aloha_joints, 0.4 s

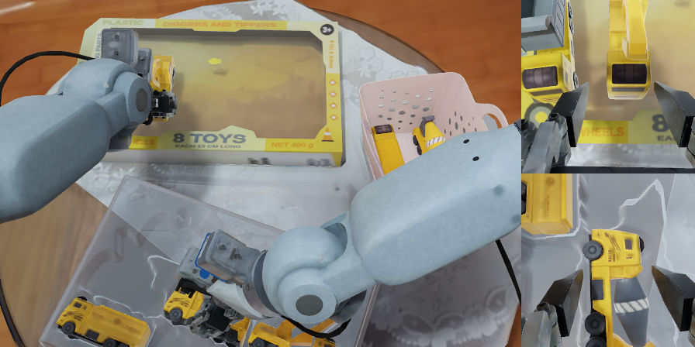R joints 31 66 -94 113 113 -18 35, 408 68 56, 32 39 -86, 78 -63 0, 60. L joints -35 -73 101 -64 -133 22 -19, 736 57 99, 54 -17 -82, -32 -95 -1, 55. Camera 99 71 931, 48 -15 -86, -30 -95 0
[-0.617, -1.277, 1.762, -1.120, -2.313, 0.390, -0.324, 0.55, 0.547, 1.143, -1.646, 1.969, 1.975, -0.318, 0.603, 0.59]

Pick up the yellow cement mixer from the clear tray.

[-0.706, -1.164, 1.739, -1.269, -2.285, 0.443, -0.269, 0.55, 0.503, 1.155, -1.647, 1.934, 1.946, -0.314, 0.596, 0.56]
